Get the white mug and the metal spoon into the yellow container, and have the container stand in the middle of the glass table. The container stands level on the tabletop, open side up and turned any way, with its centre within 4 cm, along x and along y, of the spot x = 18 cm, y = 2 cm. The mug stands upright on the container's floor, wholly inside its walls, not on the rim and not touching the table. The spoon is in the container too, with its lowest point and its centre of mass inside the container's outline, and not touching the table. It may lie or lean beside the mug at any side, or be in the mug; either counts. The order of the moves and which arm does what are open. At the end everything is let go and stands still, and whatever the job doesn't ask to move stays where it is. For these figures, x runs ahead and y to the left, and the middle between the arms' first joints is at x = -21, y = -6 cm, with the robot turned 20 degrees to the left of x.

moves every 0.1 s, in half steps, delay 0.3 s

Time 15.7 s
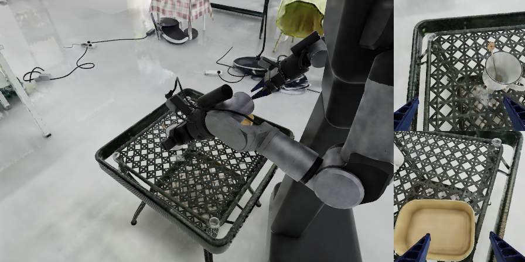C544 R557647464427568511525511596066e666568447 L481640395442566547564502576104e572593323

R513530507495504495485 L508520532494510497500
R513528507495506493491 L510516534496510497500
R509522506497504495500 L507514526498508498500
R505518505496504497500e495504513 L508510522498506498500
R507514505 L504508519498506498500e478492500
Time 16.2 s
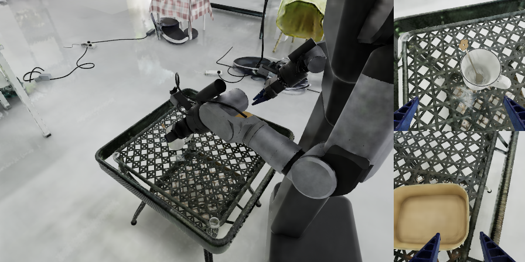C544 R561657465432572510530515594047e664570449 L484646406451571551572501569104e564592325

R504512501498500498500 L505506517e476492497
R504512499 L502506511498504500500
R504510499498502498500 L504506511
R506510499 L502506509498504498500
R504510501496502497500 L502506511
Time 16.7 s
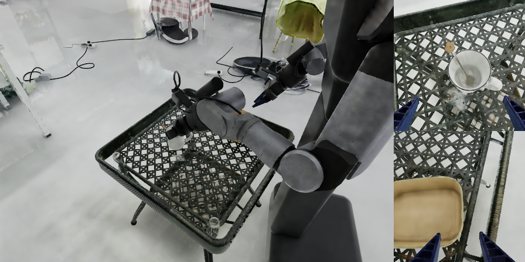C544 R562660466434574510532516593047e663571450 L485648411455572552576501565104e559591327

R502508500 L500502508
L503502505e491496496
Le491496494
hold
hold
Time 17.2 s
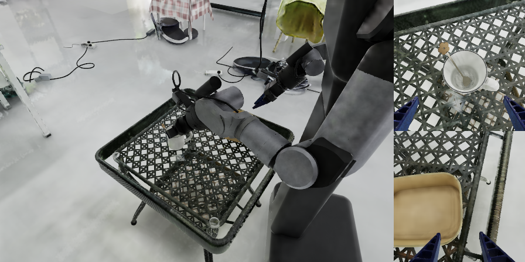C544 R563662466435575510534517593047e662572451 L486649413457573552577500564104e558590328

hold
R485522503 L489524516
R470542506 L482548531
R462546505 L483556535
R475530501 L490538520
R480524500500500500480 L489530516500500500493
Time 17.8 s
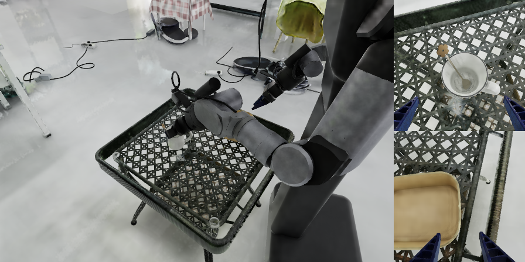C544 R561665467435576510534517592047e660573451 L484652415456573553577500564104e556590329

R482524501500500500480 L486528520500502500493e470488519
R480522500500498500488 L488526520498502500495e468484520
R484518501 L488522512
R486514499 L492520509
R490512498 L496514509
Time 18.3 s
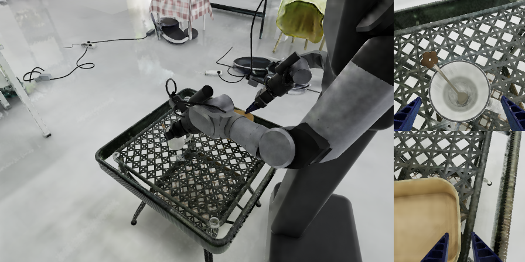C544 R555673468435576510535518592027e653580452 L481661421457573553577500563098e551589337

R491510496 L497510507
R492508498 L496510509e482490507
R492508498e493502513 L496510509e480488506
R492508498 L493510503
R494508499 L496510501
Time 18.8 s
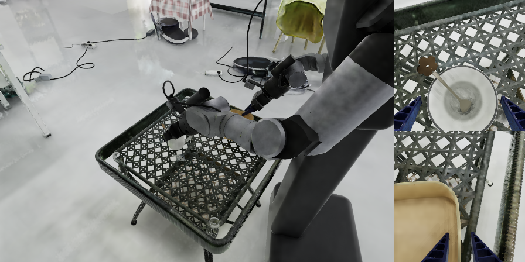C544 R552676468435576510534518592027e650582454 L479665424457573553577500563097e548587341

R496504499 L499506504
R498502498502500500474 L501502504500500500460
R498500498500500500474 L502500502500500500460
R500500498500500500487 L502500502502500500466e493496497
R502502500500500500495 L502500502502500498475e493496497
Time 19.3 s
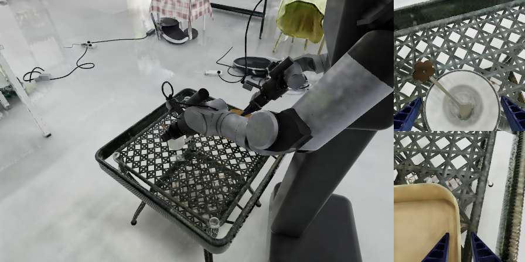C544 R551678469435576510534517593020e648583455 L478667424457573552577501563091e545585343

R502502498500500500495 L500502498500500500475
R502502498500500500495 L498502498500498500475
hold
hold
hold
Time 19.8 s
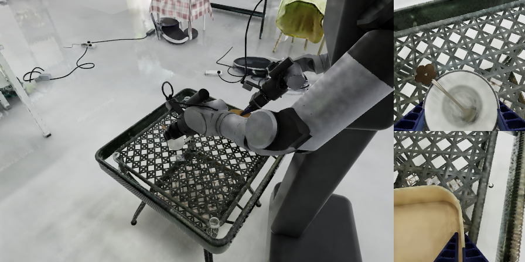C544 R550677468435575510534517592006e648583455 L477667424456573553577501563076e545585343

hold
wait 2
R477486492500494500495 L500492498498502500490
R452470483500488500495 L500484498498504500490
R456470487500490502495 L498484502
R443480487501482504495 L497482506502508502490
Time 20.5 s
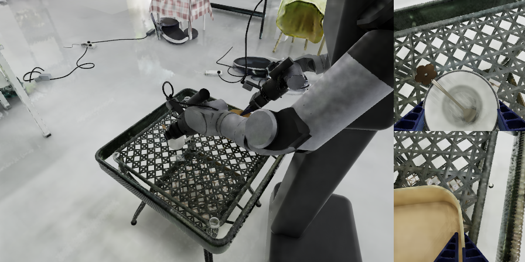C544 R550677468435576509534517593006e647583456 L478667425457573553577500563076e545585343

R434492481500472502495 L497478506502514500490
R440490484499476504495 L493480505502512502490e473482483
R443492487502476502495 L493476507501512504490
R433496479502470502496 L498476508502514502490
R438490486501476504496 L495478505502510502490
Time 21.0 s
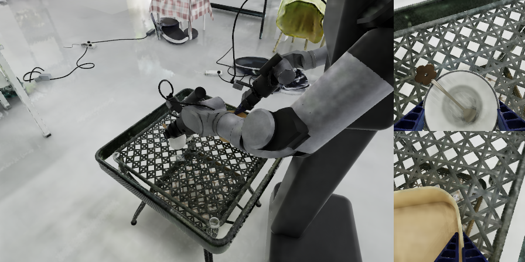C544 R539674464435576499519518597006e639585465 L479664424461574555581500558076e542583339

R444494485500476502496 L497478506502512502490
R435496477500470500496 L498476508502516502490
R439490488502476502496 L493478507502510502490
R441492487502476502496 L495478507502510502490
R437496480500470502496 L499476506502514502490
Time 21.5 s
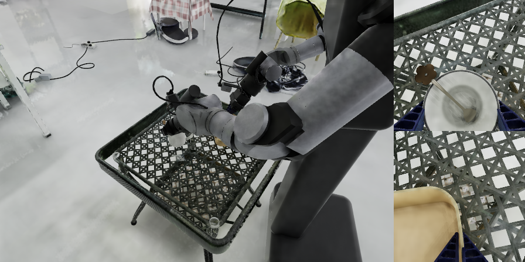C544 R526675459437576484496518598006e625584477 L479661424467574559587500550076e537579336

R440490486501478504496 L495480503502512502490
R447494492502478502496 L495480505502512502490
R448498484500476500496 L497480506500512502490
R438492492504478503496 L493478503500510502490
R465494493502488502496 L497486504
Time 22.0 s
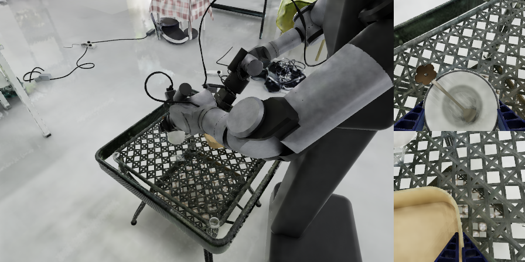C544 R513674454442576470475518595006e606581485 L479657425473574562591499540076e534576334

R473494493500490502496 L495486503502504502490
R473496491500488502496 L499486506502506502490
R467492492500490502496 L497486506502506502490
R473494495500492500496 L497488506
R474492497500494502496 L498490502500504500490
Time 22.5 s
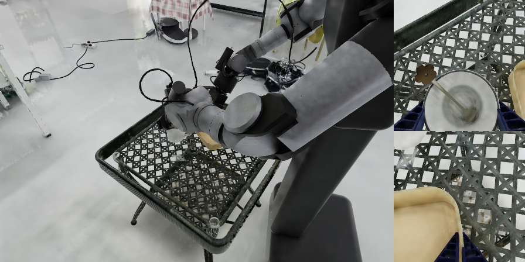C544 R504675452447576462460517590006e593578485 L479655424476574563594500535076e531574334

R476492495498496502496 L498490502
R480492496498496502496 L495490503
R478492496 L495492503502504502490
R480492496500496502496 L497490504
R481492494 L496490501
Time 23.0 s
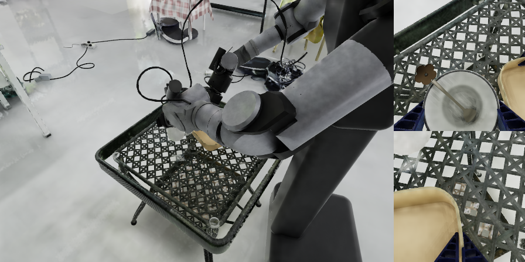C544 R500675450450576458454518587006e586578481 L479653425479574564595500532076e531573333

R484492499 L495490503
R490492498 L497494506
R492492498 L497494504
R492492498 L497494506
R492492498 L499492506
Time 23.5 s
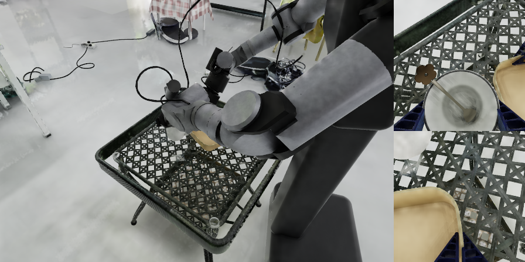C544 R498675450451576457452517586006e583578479 L479653424479573565595500530076e530572333

R492492498 L497494504
R494494501 L499496504
R496496501
R496498501
hold
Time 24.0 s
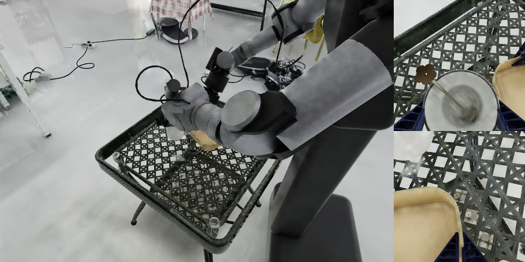C544 R497674449451576457452518586006e583578479 L479652425479573565595500530076e530572333

hold
hold
hold
R502512498
R500524500
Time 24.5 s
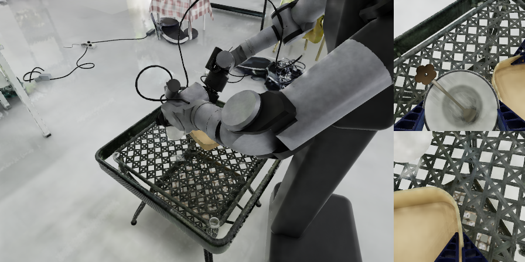C544 R497674450450575457452517586006e583578479 L478652425479573565595500530076e530572333

R500522500
R499512504
R502508502500498500520 L528500514500510500490
R502506502500498500520 L556500527500518500490
R502506502500500498515 L568502529498522498490
R513478515500500500511 L566504527498520498490
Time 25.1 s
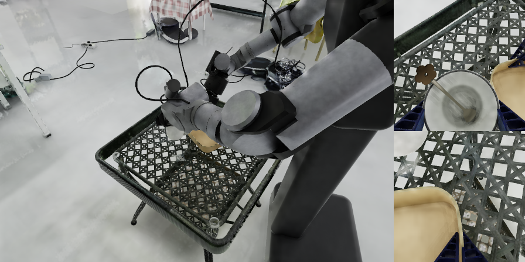C544 R497677449450575456451517585007e582579476 L479652425479573565596501529076e530572333

R530456526500500500510 L564502527500520500490
R539446532502498500506 L568502529500520500490
R525464509 L544504517498514500490
R523466517500498500507 L543508519500514500490
R529458530500500500507 L553512522500518500490
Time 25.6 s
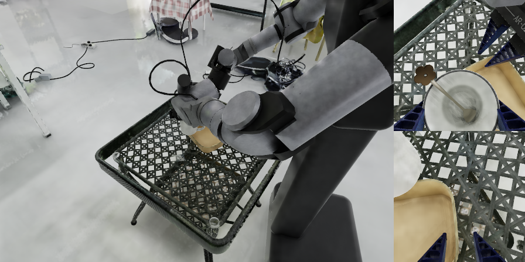C544 R500672454451576457452518586033e586577483 L494651433491573568599501513076e531573334

R530448543 L566514527500520498490
R520466522 L540510514498514498490
R520466522500498500506 L518522503
R523462527500498500506 L504532499
R520460532 L508534500
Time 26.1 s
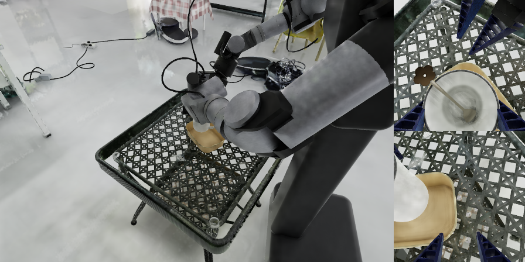C544 R506662461450575457451517586040e596571494 L506653438501573568600501498076e532575337

R518470522 L506528499
R513478517 L504520499
R507488507 L504522499
R504496501 L502524498
L502522498
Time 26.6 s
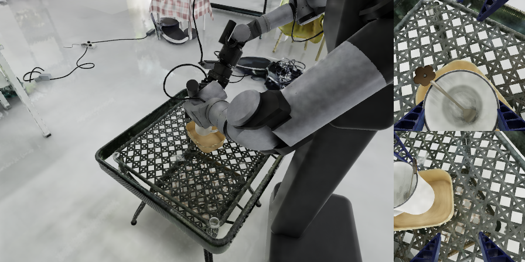C544 R511653467451575457451517585046e602566500 L508659439502573568600500497076e534577340

L500516498
L502514498
L502514498
L502514498
L502514498
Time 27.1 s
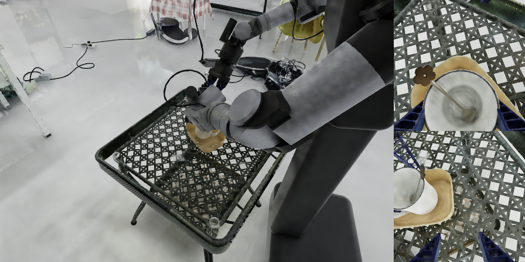C544 R511652467451575456451517585046e603565500 L508663439502573568600500496076e536578343

L502510500
L500506498
L500504498
L502504498
L502504498
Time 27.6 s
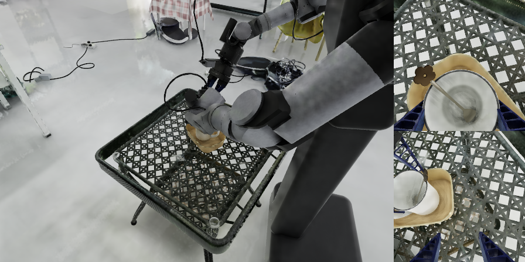C544 R511652467451575456451517585046e603565500 L508666439502573568600500497076e537579345

L502504498
L503504496
L503502496
L503502496
L503502496
L500502498
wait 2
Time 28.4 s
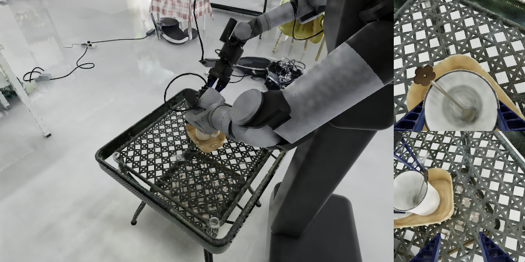C544 R512652467451575456451517585046e603565500 L508666439502573568600500497076e537579345

hold
L500502498500500500523
L500502498500500500523
L500500500500500500519
L497496504
L497496504
hold
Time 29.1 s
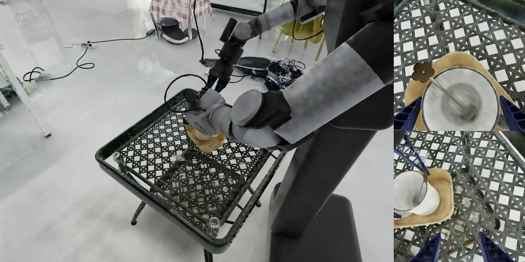C544 R512652467451575456451517585046e603565500 L508667439502574568600500497096e537579344

hold
L499458475
L499416451
L500398437502502502506
L511396445502502500506
L504436468
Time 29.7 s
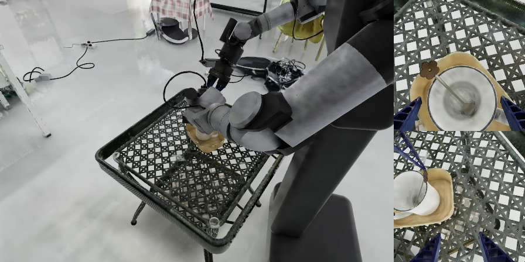C544 R512652467451575456451517585046e603565500 L507661435502574568600500498097e535577339

L503476494
L504500501
hold
hold
hold
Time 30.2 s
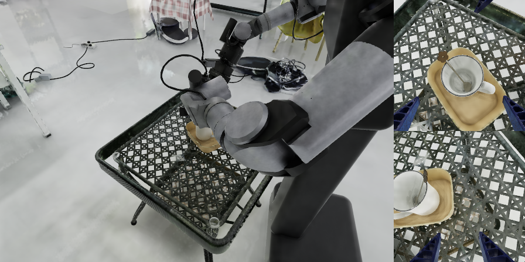C544 R512652467451575456451517585046e603565500 L508645426502573568600500497102e531571323

hold
hold
hold
hold
hold
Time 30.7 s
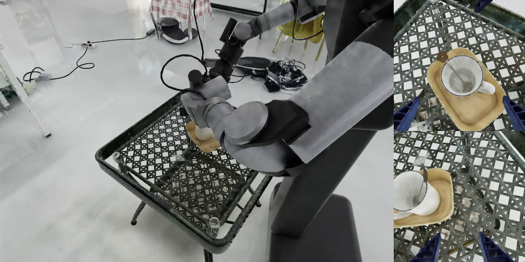C544 R512652467451575456451517585046e603565500 L508645426502573568600500497102e531571323

hold
hold
hold
hold
hold
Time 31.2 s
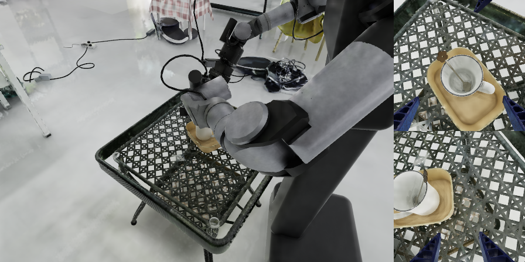C544 R512652467451575456451517585046e603565500 L508645426502573568600500497102e531571323

done
